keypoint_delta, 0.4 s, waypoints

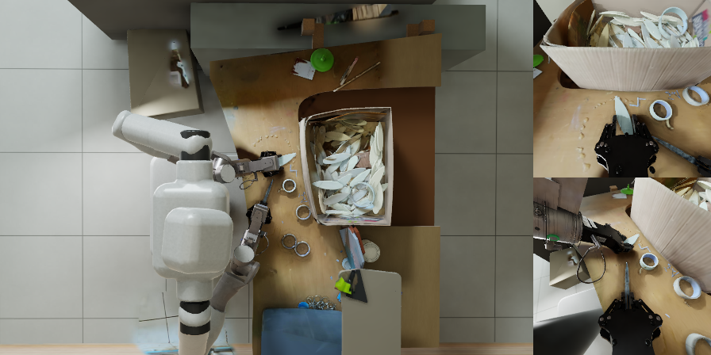R 23 1978 -127, 26 71 66, 94 -2 -35, 10. L 78 1976 23, 76 64 12, 16 0 -99, 36. Camera 1989, 2 100 -2, 100 -2 0

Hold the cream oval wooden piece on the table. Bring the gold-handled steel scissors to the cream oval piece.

R500500500509500497491500504 L500500500497500516503500484
